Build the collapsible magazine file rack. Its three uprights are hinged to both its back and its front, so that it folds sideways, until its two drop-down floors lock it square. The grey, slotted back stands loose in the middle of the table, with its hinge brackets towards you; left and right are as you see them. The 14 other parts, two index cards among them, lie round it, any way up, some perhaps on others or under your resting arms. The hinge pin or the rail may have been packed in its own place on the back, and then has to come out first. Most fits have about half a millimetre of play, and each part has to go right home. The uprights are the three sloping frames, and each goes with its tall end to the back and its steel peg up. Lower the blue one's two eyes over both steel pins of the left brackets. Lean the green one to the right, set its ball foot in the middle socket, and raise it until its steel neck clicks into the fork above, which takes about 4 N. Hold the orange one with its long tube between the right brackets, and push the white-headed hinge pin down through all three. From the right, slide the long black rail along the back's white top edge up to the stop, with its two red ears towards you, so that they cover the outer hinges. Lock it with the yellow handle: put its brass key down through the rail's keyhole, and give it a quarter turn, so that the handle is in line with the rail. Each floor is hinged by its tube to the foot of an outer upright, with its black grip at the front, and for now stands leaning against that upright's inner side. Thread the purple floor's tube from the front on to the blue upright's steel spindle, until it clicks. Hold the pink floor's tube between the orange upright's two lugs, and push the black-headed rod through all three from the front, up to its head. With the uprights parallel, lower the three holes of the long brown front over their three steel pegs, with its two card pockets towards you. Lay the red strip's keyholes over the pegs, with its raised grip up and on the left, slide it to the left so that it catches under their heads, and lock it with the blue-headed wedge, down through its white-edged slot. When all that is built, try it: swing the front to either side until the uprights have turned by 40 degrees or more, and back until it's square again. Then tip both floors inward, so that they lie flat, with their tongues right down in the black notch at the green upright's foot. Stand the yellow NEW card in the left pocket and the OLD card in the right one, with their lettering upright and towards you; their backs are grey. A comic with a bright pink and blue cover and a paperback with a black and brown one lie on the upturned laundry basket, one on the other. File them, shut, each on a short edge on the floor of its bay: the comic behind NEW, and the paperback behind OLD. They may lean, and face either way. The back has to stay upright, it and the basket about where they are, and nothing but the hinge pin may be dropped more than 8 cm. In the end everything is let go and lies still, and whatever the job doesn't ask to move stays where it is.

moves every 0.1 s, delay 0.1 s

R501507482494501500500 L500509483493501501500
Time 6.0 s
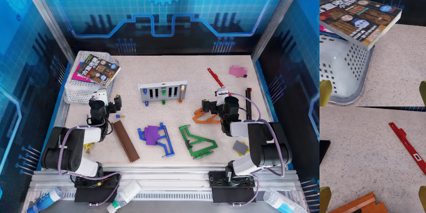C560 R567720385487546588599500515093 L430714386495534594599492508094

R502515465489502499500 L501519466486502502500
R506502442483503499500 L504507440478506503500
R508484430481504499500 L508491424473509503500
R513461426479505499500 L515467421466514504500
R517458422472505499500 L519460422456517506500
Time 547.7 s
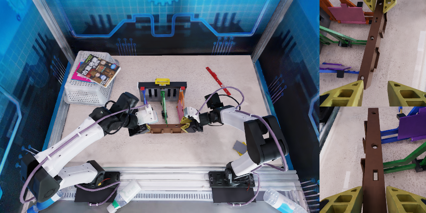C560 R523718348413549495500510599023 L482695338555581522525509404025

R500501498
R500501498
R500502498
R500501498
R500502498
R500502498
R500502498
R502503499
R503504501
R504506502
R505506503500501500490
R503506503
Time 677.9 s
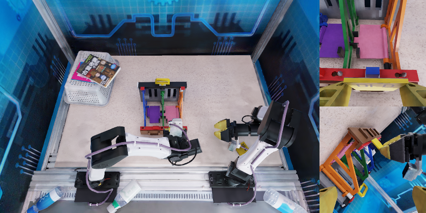C560 R562713340404527511474433430079 L514720343502559581600495502051

L497502502
L497501502501500503490
L497502502501500503490
L497502502501500503490
L496502502501500503490
L497501502501500503490
L496501502501500503490
L497501502501500503490
L496501502501500503490
L497501502501500503490
L497501502501500503490
L497501502501500503490
L496501502501500503490
L496501502501500503490
L497501502
L497501501
L497501501
L497501501
L497501501
L497501501
L497501501
L497501501
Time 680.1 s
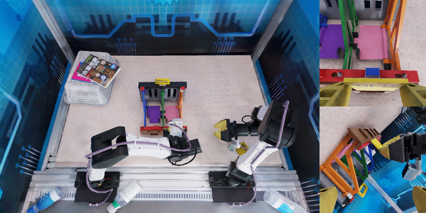C560 R562713340404527511474433430079 L514720343501558582600496501051

L498501501
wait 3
L499502500
L498503500
L498504500
L498505501499500501490
L499505501
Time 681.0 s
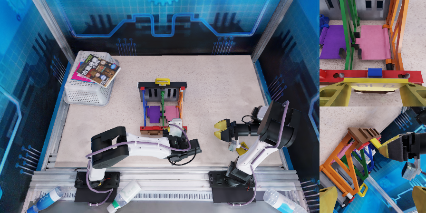C560 R562713340404527511474433430079 L513721344500558582600498502051

L500504501
L501503500
L501502500
L501502499
L501502499
L502501499
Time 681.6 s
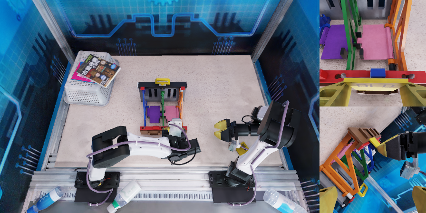C560 R562713340404527511474433430079 L512722344499558582600499502051

L502501500
L502501500
L502501500
L502501499
L502501499
L502501499
L502501499
L502501499
L502501499
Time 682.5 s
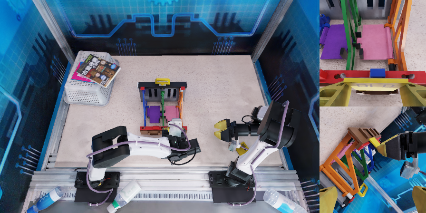C560 R562713340404527511474433430079 L513722344500558582600499502051

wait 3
L502501499
L502501499
L502501499
L502501499
L503500499
L503500499
L502500499
L503499499
L503499499
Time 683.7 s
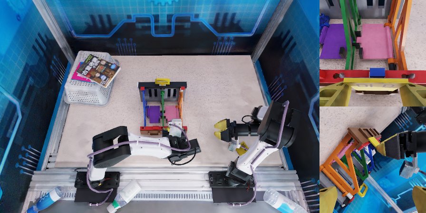C560 R562713340404527511474433430079 L513722344500558581600498501051

L503498499
L503498499
L503498499
L503498499
L503498499
L503498499
L502498499
L502498499
L502498499
L502498499
L502498499
L502498499
L502498500
L502498500
L502498500
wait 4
L501500500
L500502500
L500503500
L500505500
L500506499
L500507499
L500508500
L499508500
L499508500
L499507500
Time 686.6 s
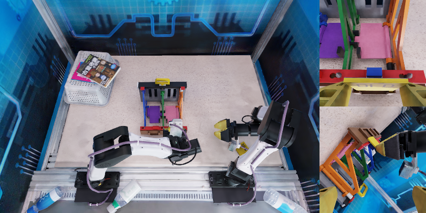C560 R562713340404527511474433430079 L514723344500558581600498502051

L498507500
L498507500
L499507499
L499507499
L499507499
L498507500
L498506500
L498506500
L498505500
L498505500
L499505500
L499505500
L499505499
L499505499
L499505500
L498505500
L498505500
L499505500
L499505500
L499505500
L499505499
L499505499
L499505500
L498505500
L498505500
L498507499
L498509499
L498511499
L498512500
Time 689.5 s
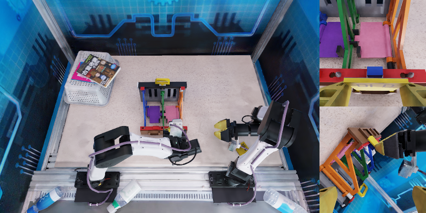C560 R562713340404527511474433430079 L513724344500558581600498502051

L498513500
L498512500
L499511499
L499511499
L499511499
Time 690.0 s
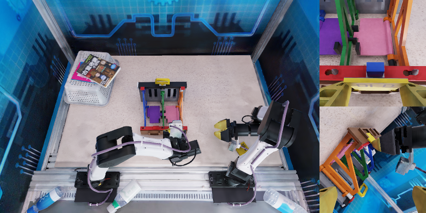C560 R562713340404527511474433430079 L514727344499558581600498502051

L498511500
L498509500
L498507500
L499505499
L499505499
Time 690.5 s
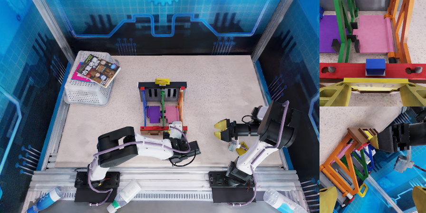C560 R562713340404527511474433430079 L514729344500558581600498502051

L499505499
L498505500
L498504500
L499504499
L499504499
L499504499
L498504500
L498504500
L498504500
L499504499
L499504499
L499504499
L499504499
L498504499
L498504500
L498504500
L498504500
L499504499
L499504499
L499504499
L498503499
R508504493504492494492 L498503500499500500520
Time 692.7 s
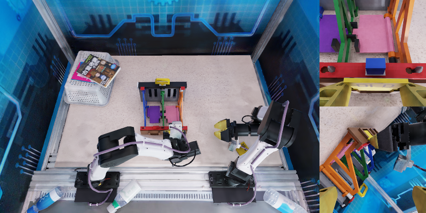C560 R562713340404527511474433430079 L514729344500558581600498502051

R516508486509484489492 L498503500499500500520
R532511482516475481500 L498503499499500501515
R545513481522468476500 L497503499
R554515482525464472500 L497503499
R559516481526460471500 L496502499
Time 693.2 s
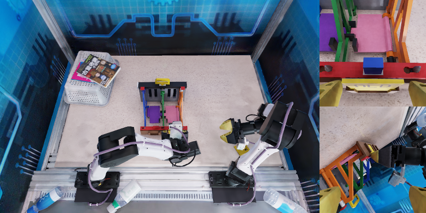C560 R575717337414550494482458411072 L514730344501558581600497502071

R563516482526459470500 L495495490500499502500
R566514484526457470500 L493488482500498501500
R567513485526457470500 L492481477501498502500
R569514488526456470500 L493473474502499504500
R564517491524460472500 L490455488504500508500
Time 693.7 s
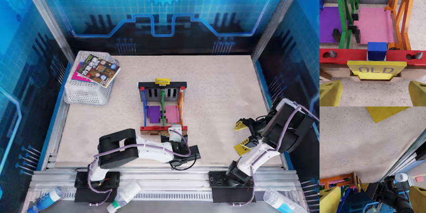C560 R593720333438576481512485402072 L514730338500560580600497502071

R560519495522464473500 L486439503506501512500
R546522499518472478500 L473425526507503520500
R534526500514479483500 L464417543507505529500
R519527500509487489500 L448437560502507540500
R512526501506492492500 L438461567497509549500
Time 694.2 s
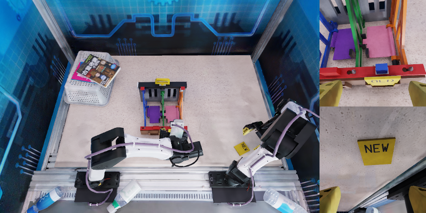C560 R603726329459589480539498408072 L508712346492557582599515499071

R512519504505495493500 L425477556490513552475
R513513506505497493500 L418481543486516551475
R514509508505497493500 L414474528485520545486
R513507506504497494500 L416467521485522539500
R512507505504497495500 L421467525489521535500
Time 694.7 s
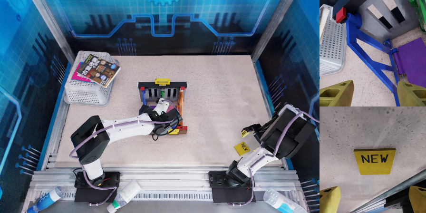C560 R603729329460590481540499408072 L471706366467557575571568479046

R511506505503497495500 L426470531493520533500
R511506505503497495500 L432480538496517533500
R511506505503497495500 L437486543498514533500
R511506505503497495500 L446487542500511529500
R511506505503497495500 L452486540503509525500
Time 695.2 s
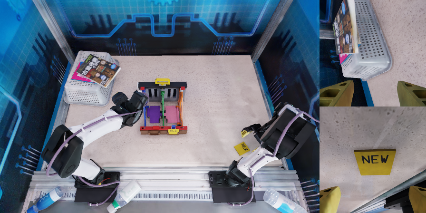C560 R603729329460590481540499408072 L442705378454550574540585466046

R511506505503497495500 L466484532504507519500
R511506505503497495500 L477485526505506514500
R510505504503498495500 L491487517504506509500
R507504503502498497500 L498490511503505504500
R505503502 L501492506502504502500
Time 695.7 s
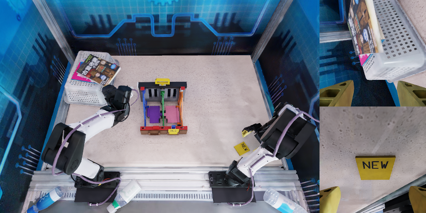C560 R605730330464592483542499409072 L432703386450540577522592467046

R503502500 L501493504502502500500
R502502500 L500494503
R502501500 L499495503
R502501500 L499495503
R502501500 L499495503
R502501500 L500495503
R502501500 L500495503
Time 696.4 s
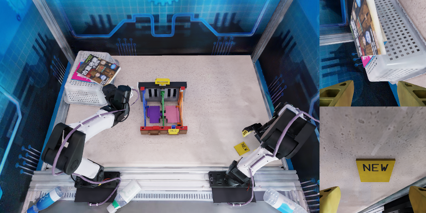C560 R605730330465592483543500410072 L432702386450539577521592467046

L500495502
L500496502
L500496502
L500496502
L500496502
L500496502
L499496502
L499496501
L500497500
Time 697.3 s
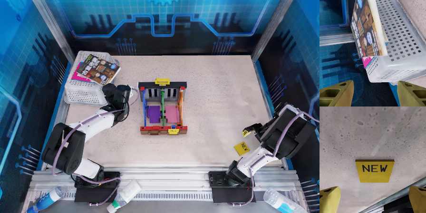C560 R606730330465592483543500410072 L432702387451539578521592467046

L500497500
L500497500
L500497500
L500497500
L500497500
L500497500
R498507500 L500497500
R495513498501501499500 L500497500
R492519496 L500497500
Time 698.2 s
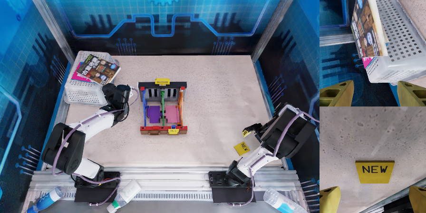C560 R606731331466593484543500410072 L432702387451539578521592467046

R488523494499501499500 L500497500
R490519496 L500497500
R492516498 L500498500
R493513498 L500497500
R491512497 L500498500
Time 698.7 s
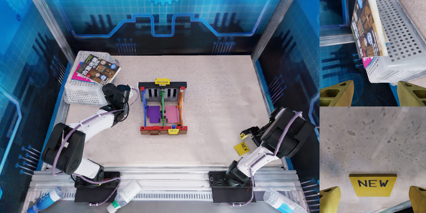C560 R604737329467593485542500409072 L432702387451539578521592467046

R491509497 L500498500
R492506497 L500497500
R493504498 L500498500
R492503497 L500498500
R492503496 L500498500
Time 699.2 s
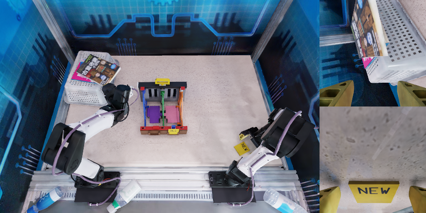C560 R604739329467593485542500409072 L432702387451539578521592467046

R492503496 L500497500
R492503496 L500498500
R491503496 L500498500
R491503496 L500498500
R493502497 L500498500
R495501498 L500498500
R495501498 L500498500
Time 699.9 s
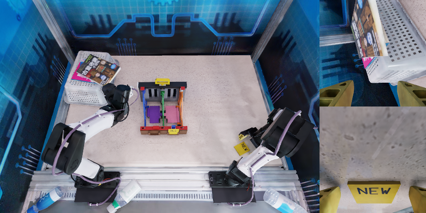C560 R604739329467593484542500409072 L432701387451539578521592468046

R495501498 L500498500
R495501498 L500498500
R495501498
R495501498
R496501498
R498501498
hold
